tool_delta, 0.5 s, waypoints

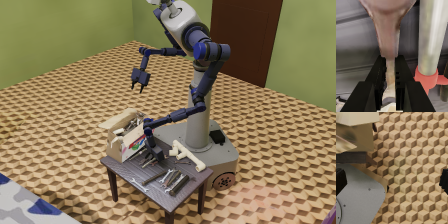R -233 1118 1925, -30 89 -34, -74 0 67, 82. L -67 1391 1469, 19 97 15, -60 0 80, 8. Base. Head 0 75. Camera 1408, 0 56 83, 100 0 0

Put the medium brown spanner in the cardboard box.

R500500500500500500500 L466502360500499496492 B500500500 E500499
